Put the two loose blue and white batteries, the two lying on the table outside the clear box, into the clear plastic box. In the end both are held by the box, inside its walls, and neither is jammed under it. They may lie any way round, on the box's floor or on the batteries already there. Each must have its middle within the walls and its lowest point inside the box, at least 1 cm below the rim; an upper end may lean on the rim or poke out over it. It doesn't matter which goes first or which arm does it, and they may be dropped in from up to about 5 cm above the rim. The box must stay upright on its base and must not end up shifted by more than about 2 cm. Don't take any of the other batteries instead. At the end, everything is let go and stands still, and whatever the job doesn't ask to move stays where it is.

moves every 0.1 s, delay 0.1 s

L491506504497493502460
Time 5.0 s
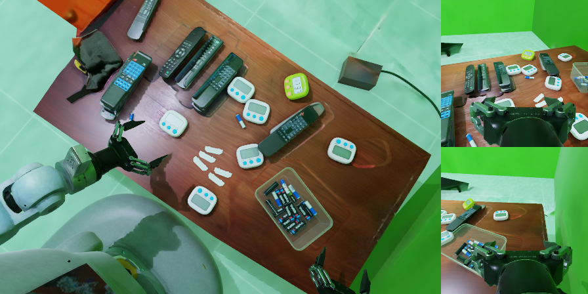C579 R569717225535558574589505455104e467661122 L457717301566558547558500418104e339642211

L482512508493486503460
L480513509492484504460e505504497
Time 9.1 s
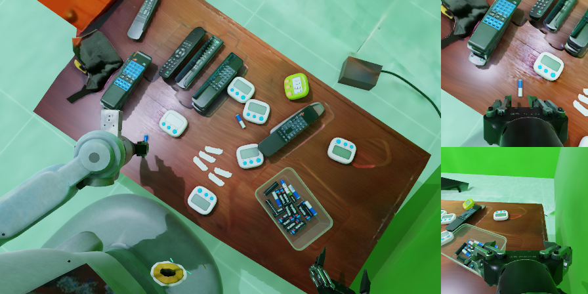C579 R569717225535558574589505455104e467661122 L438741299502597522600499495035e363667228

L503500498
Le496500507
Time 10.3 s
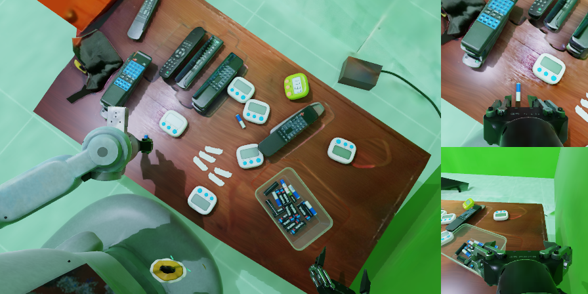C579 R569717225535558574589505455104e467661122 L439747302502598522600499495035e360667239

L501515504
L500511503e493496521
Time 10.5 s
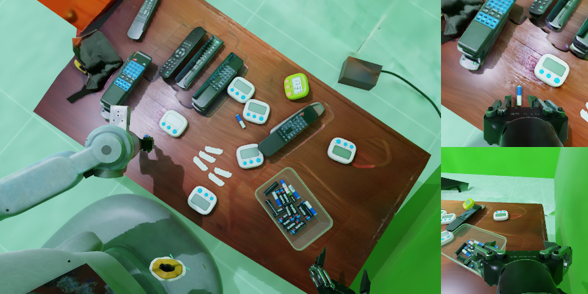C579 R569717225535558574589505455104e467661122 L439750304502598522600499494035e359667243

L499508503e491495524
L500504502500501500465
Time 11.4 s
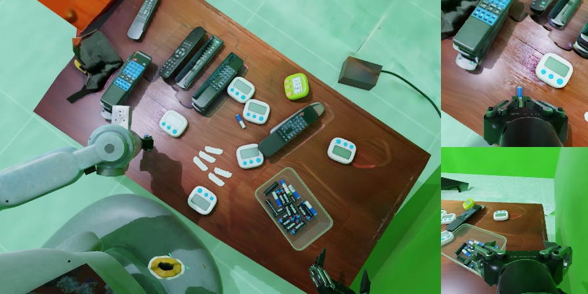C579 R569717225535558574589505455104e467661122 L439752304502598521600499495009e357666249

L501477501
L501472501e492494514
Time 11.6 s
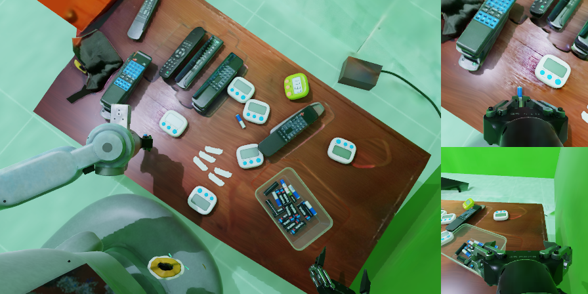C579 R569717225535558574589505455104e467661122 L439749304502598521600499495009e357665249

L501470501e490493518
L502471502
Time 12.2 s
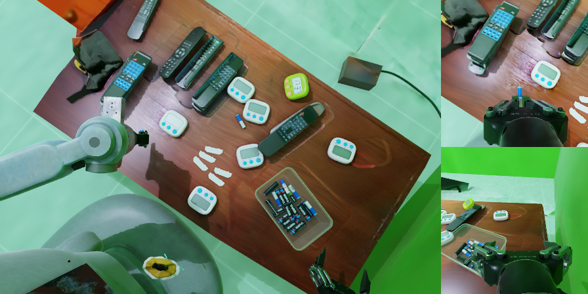C579 R569717225535558574589505455104e467661122 L439738304502598522600499495009e354664253

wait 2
L515499497500504499492
L530498493500508497492
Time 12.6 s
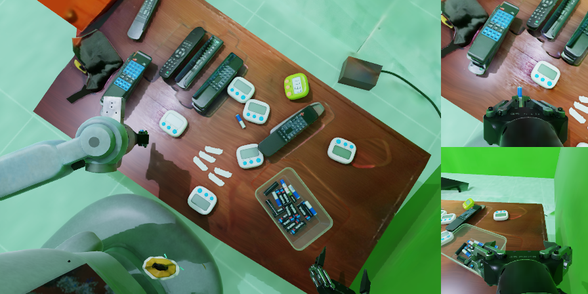C579 R569717225535558574589505455104e467661122 L440737304503598522600499494009e355664254

L526499494500506497492e506501519
L524498493500506498492e505500523
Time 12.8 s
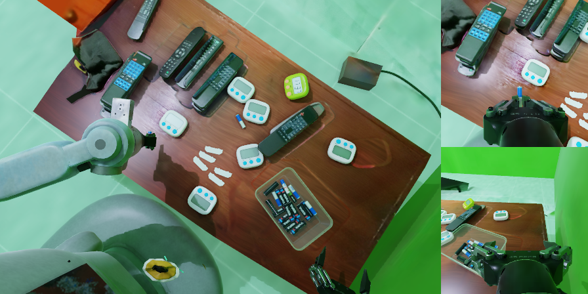C579 R569717225535558574589505455104e467661122 L446737303506598521599496489009e357665256

L529495492500508498492
L536494488499509496492
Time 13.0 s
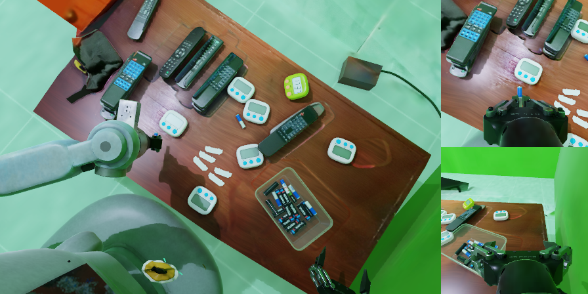C579 R569717225535558574589505455104e467661122 L451736301508597521599495484009e358665260

L524496493500506497492e508500518
L523496492500506498492e508499521
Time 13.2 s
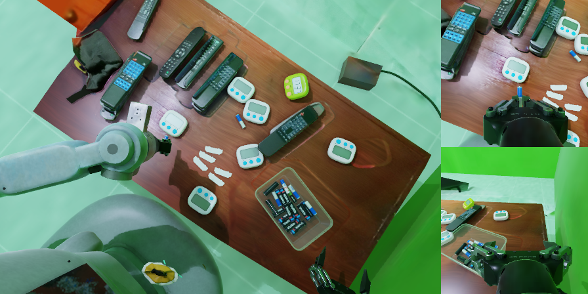C579 R569717225535558574589505455104e467661122 L457735299512597520597493478009e361666262

L529494491500508497492
L535493487500509496492
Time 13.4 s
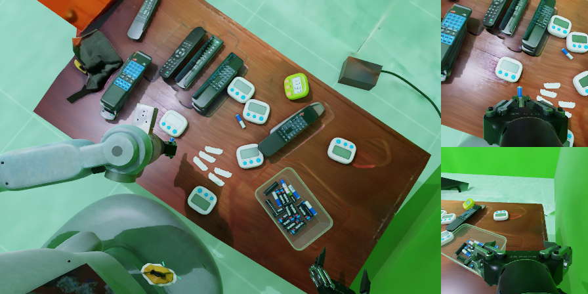C579 R569717225535558574589505455104e467661122 L462734298514597519596491474009e363666266

L523496491500505498492
L523495491500506498492e512498522
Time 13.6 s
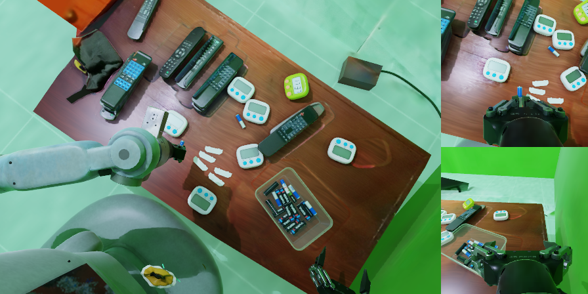C579 R569717225535558574589505455104e467661122 L468733295518597518594489469009e366667268

L529494489500508497492e515497528
L534492489501509496492
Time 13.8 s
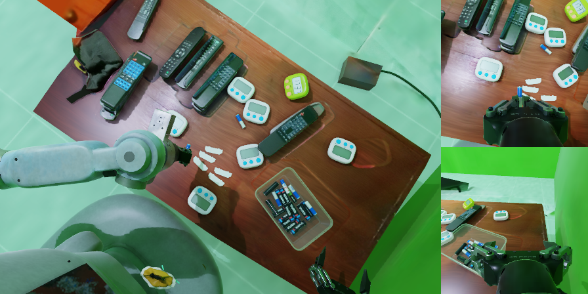C579 R569717225535558574589505455104e467661122 L473732293520596517593487464009e369667271

L523495491500506498492
L524495490500506498492e516499517
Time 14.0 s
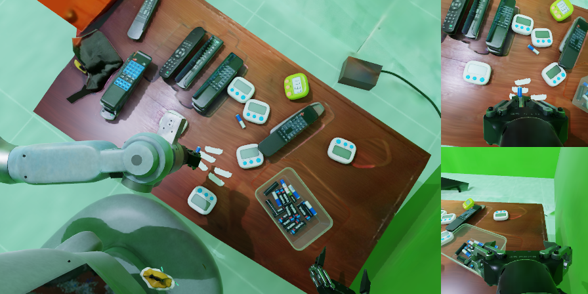C579 R569717225535558574589505455104e467661122 L479730291523596516590485459009e372667275

L530494488500507497492e519497522
L534493487500509496492
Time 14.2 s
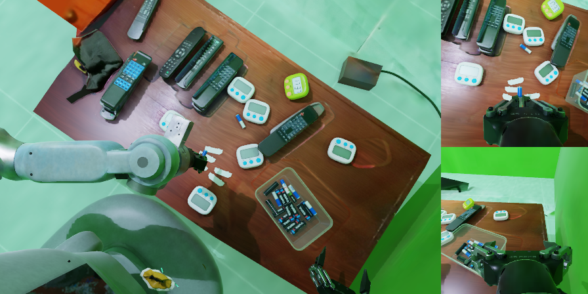C579 R569717225535558574589505455104e467661122 L484729288525596515588484455009e375667278

L523496491500506498492
L522496490500506498492
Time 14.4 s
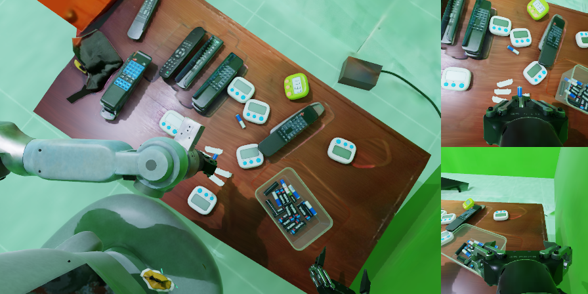C579 R569717225535558574589505455104e467661122 L490728286528595513585482450009e379667280

L529495487500508497492e521495520
L534494485500509496492e525493524
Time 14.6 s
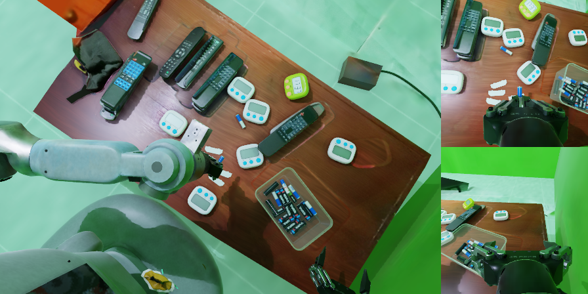C579 R569717225535558574589505455104e467661122 L495727283531595511582480446009e383667282

L522496493501506498492
L522498490500506498492
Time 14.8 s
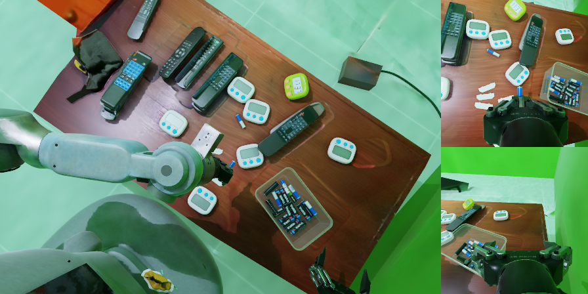C579 R569717225535558574589505455104e467661122 L501726281534594510578478442009e387666286

L529498486500508497492e523495514
L534497484500508497492e528493518
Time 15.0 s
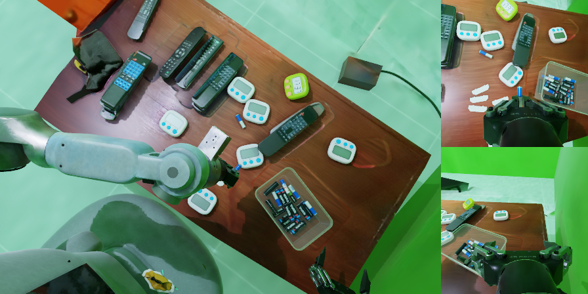C579 R569717225535558574589505455104e467661122 L506726278536593508575477438009e391666288

L522498492500505498492
L522500490500506498492
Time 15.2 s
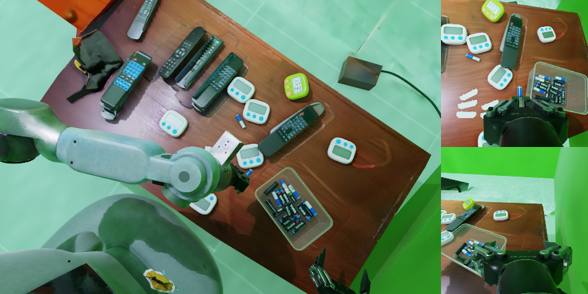C579 R569717225535558574589505455104e467661122 L512725275538592506571475434009e396665291

L528502486500508497492
L534501483500509496492e528492513
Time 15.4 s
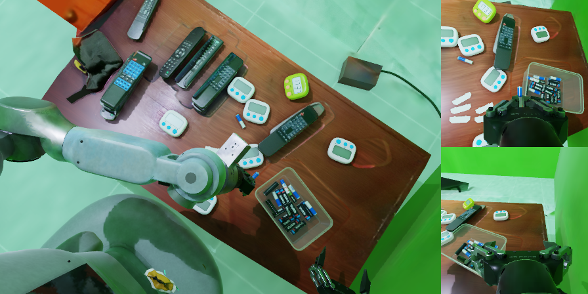C579 R569717225535558574589505455104e467661122 L517725273540592504567474431009e399664291

L521502491501506498492e521488517
L520504492501506499492
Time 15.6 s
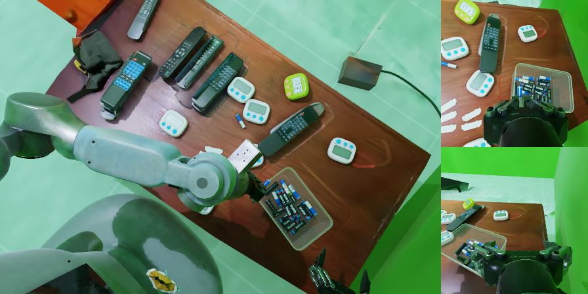C579 R569717225535558574589505455104e467661122 L523725269542591501562472427009e404663293

L526508485500507498492
L531510483500508497492
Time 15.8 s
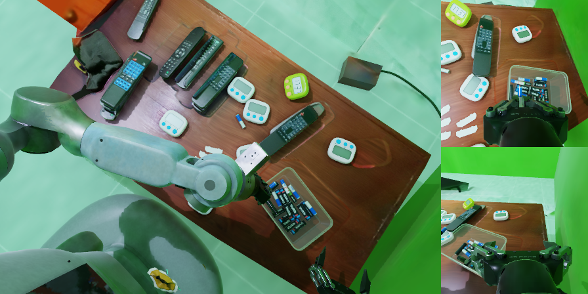C579 R569717225535558574589505455104e467661122 L528726267544590499559471424009e408662295

L519508490500506498492e519489511
L515514493501505498492e517487514
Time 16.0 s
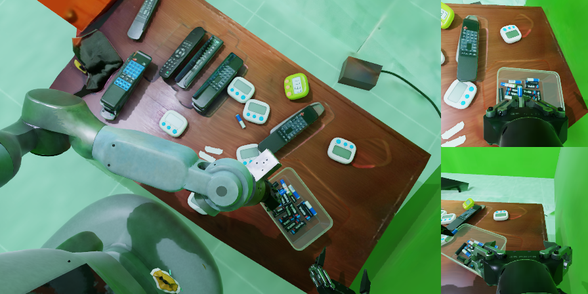C579 R569717225535558574589505455104e467661122 L533728263545589496554469422009e412661295

L520521491502507497492
L514519490500506499492
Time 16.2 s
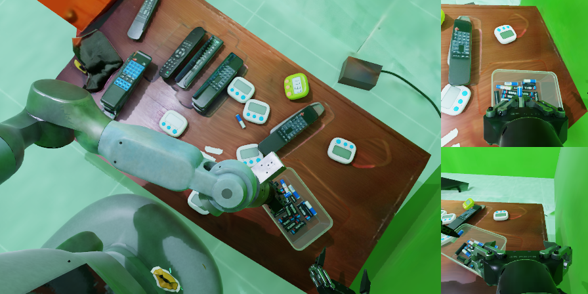C579 R569717225535558574589505455104e467661122 L537730262547588495549468419009e416659297

L508516495500505499492
L508516497501504498492e511491508
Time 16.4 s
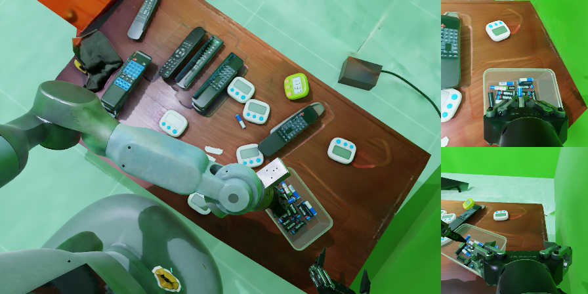C579 R569717225535558574589505455104e467661122 L540734259548587492546467417009e418659297

L503513497500503500527e510491508
L501504501501501500527
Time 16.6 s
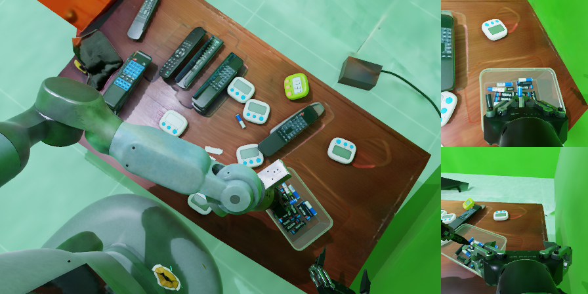C579 R569717225535558574589505455104e467661122 L541737258549587491543467416011e420657298

L501500501501500500521
L500500500500500500506
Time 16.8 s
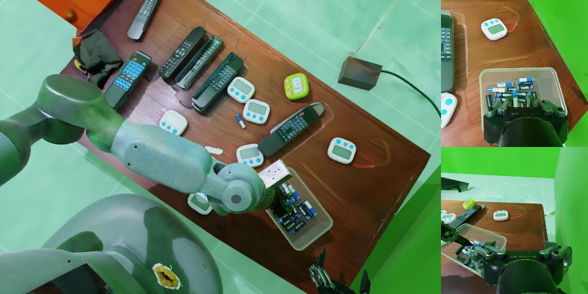C579 R569717225535558574589505455104e467661122 L541737259549587491543467416032e420657298

hold
hold
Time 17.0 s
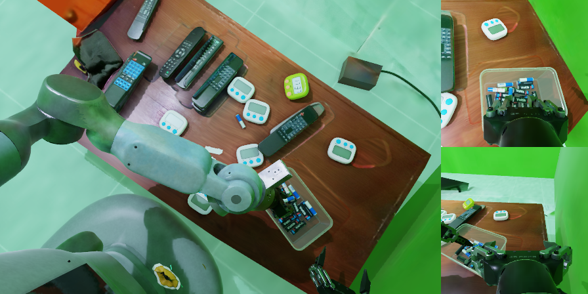C579 R569717225535558574589505455104e467661122 L541737259549587491543467416035e420657298

hold
hold
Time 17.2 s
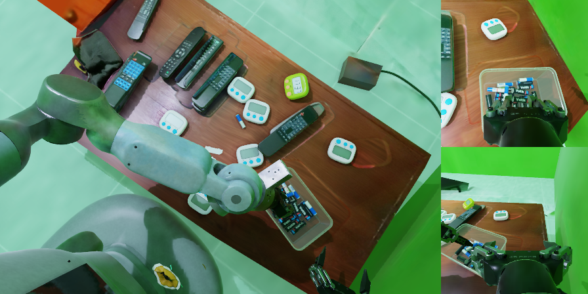C579 R569717225535558574589505455104e467661122 L541737259549587491543467416035e420657298

L500487502
L499474503
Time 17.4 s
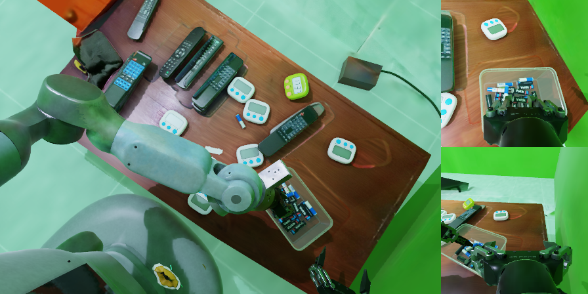C579 R569717225535558574589505455104e467661122 L540737259548587491543468416035e420656299

L498464510
L495462514e494482523
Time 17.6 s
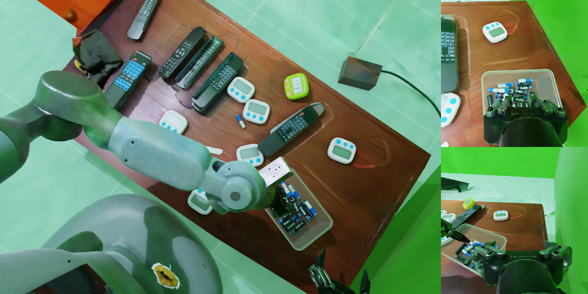C579 R569717225535558574589505455104e467661122 L540731260548587491543468416035e419655301

L497477511e498485517
L502491504
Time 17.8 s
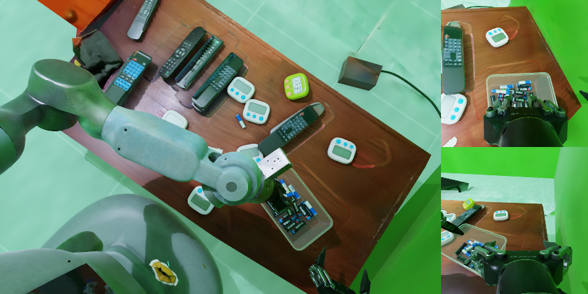C579 R569717225535558574589505455104e467661122 L539725263548587491543467416035e418652304

L499500498
hold
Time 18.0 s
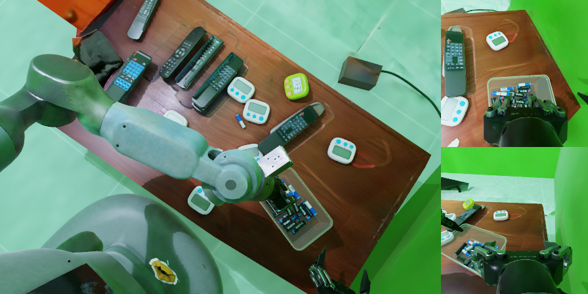C579 R569717225535558574589505455104e467661122 L539724263549587491543467416035e418651306

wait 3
L493502513502499501500
L486504526504499503500
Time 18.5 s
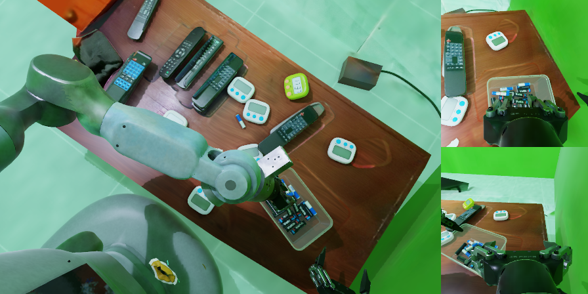C579 R569717225535558574589505455104e467661122 L538724264548587491543468416035e418651306

L482505533504498504500
L483505531504498503500e489486516
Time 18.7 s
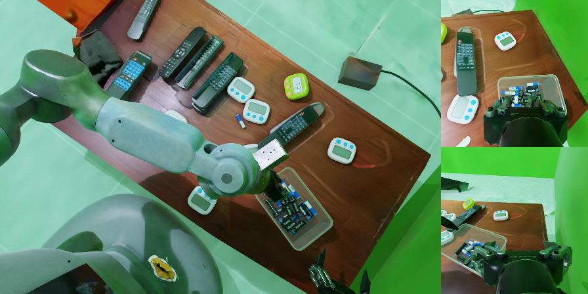C579 R569717225535558574589505455104e467661122 L535725270546589495545471415035e416649308

L485505528504499502500e491484516
L484506528504499502500
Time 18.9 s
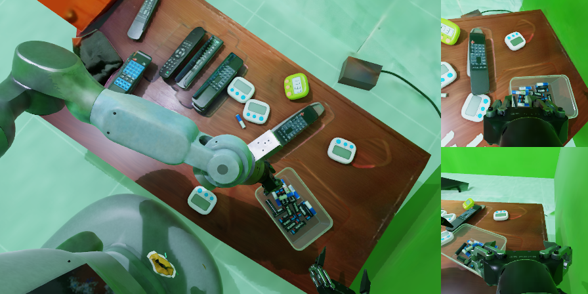C579 R569717225535558574589505455104e467661122 L531726276544590498547475415035e413647311

L483507529504498503500
L484507527504499503500
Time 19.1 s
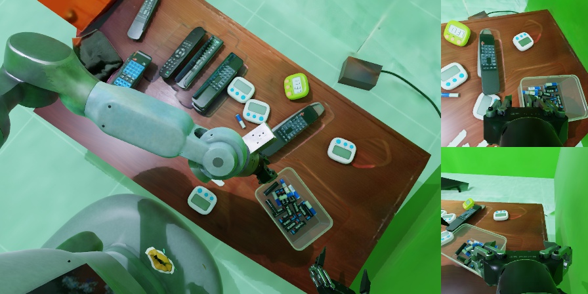C579 R569717225535558574589505455104e467661122 L528728282543590501548478415035e411645313

L484508527504499503500
L482509529504498503500e492487511
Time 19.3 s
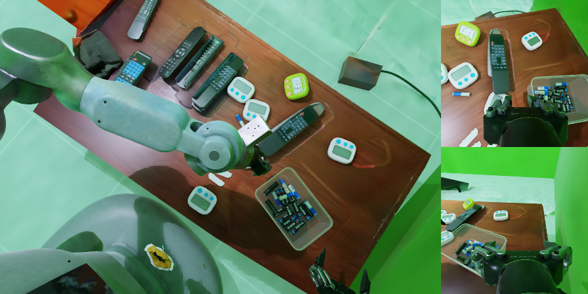C579 R569717225535558574589505455104e467661122 L524729287541591504549481415035e409643315

L483509528504498503500e493486511
L483509529504498503500
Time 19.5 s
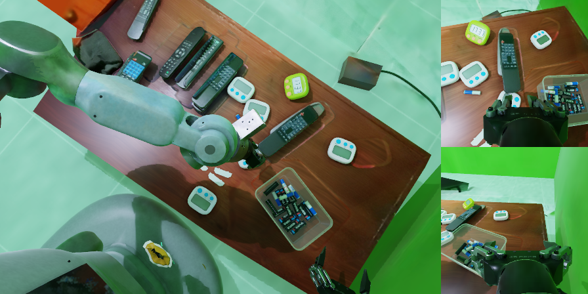C579 R569717225535558574589505455104e467661122 L520731293539592507551485415035e407641316

L482510529504498503500
L483510528504498503500
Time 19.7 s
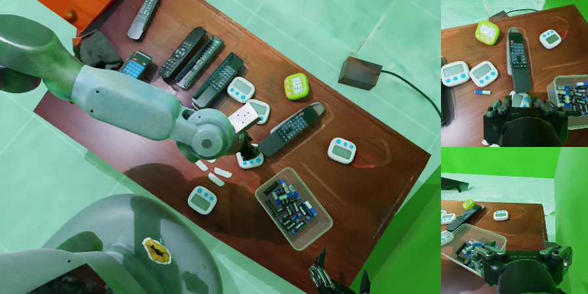C579 R569717225535558574589505455104e467661122 L517733299537592510553488416035e405639318

L483510525503499503500
L484510523503499503500e496490507
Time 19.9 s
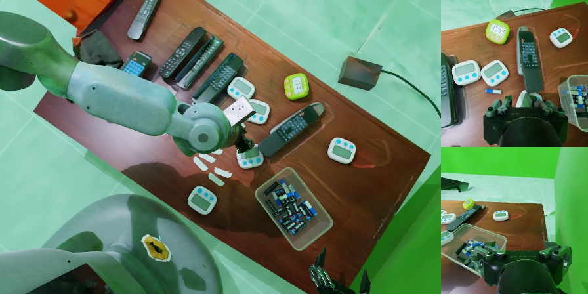C579 R569717225535558574589505455104e467661122 L513735304535593512554491416035e403638319

L486509521503498503500e498490507
L490506517503499502500
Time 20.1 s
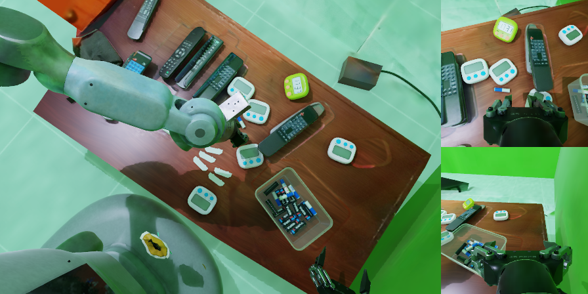C579 R569717225535558574589505455104e467661122 L510737309533593515555494417035e402636320

L494504510
L495504508
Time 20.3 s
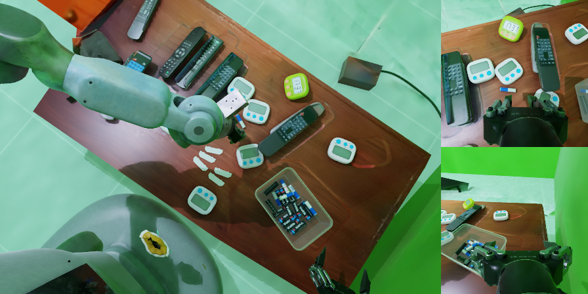C579 R569717225535558574589505455104e467661122 L508738311531594516555496417035e402635320

L495504508501499501500
L493505510e502493504
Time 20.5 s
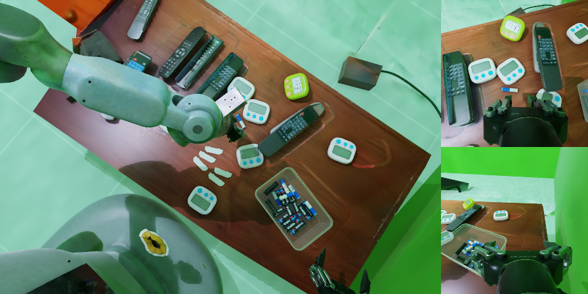C579 R569717225535558574589505455104e467661122 L507739313531594517556496417035e401635321

L495504506e502492505
L495503508502499501500
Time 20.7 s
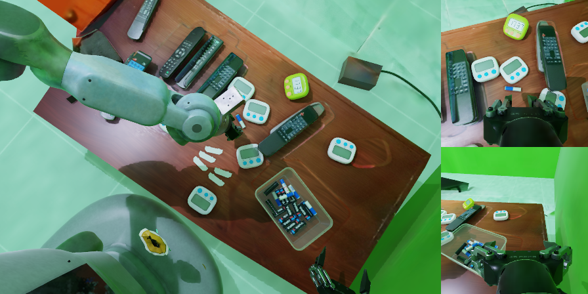C579 R569717225535558574589505455104e467661122 L506740314530594517556497417035e401634321

L496503507
L496503505
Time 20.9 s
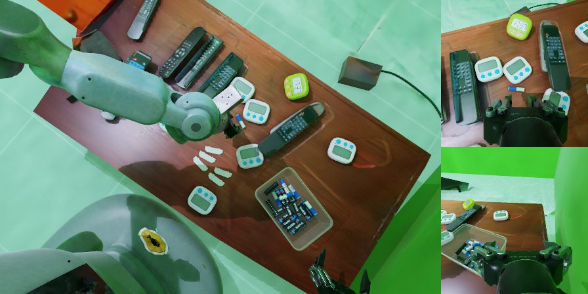C579 R569717225535558574589505455104e467661122 L505740316530594519557498418035e401633322

L496503505
L497502504e502495503
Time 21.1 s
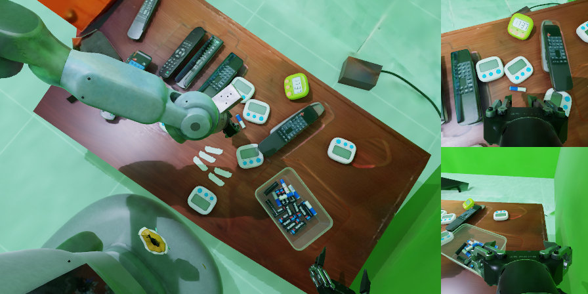C579 R569717225535558574589505455104e467661122 L505740316530594519557499418035e401633322

L499501501e504496502
hold
